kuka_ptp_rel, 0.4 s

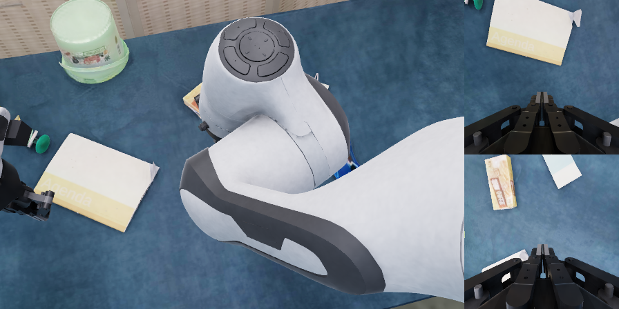R joints 10 -8 12 -145 -3 153 44, 476 -56 217, 28 6 -96, -86 -44 -27, 1. L joints 10 -15 -8 -150 -17 136 -10, 422 239 194, 4 -17 -98, -34 -93 15, 1. Camera 119 3 859, 45 -10 -89, -21 -98 0

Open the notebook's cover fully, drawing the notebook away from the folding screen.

R: PTP_REL {A1 0.23, A2 9.61, A3 1.68, A4 5.44, A5 -10.74, A6 7.11, A7 5.36}
R: GRIP(0.1)
L: PTP_REL {A1 0.81, A2 6.66, A3 -0.61, A4 1.67, A5 -4.36, A6 3.95, A7 -11.22}
L: GRIP(0.4)
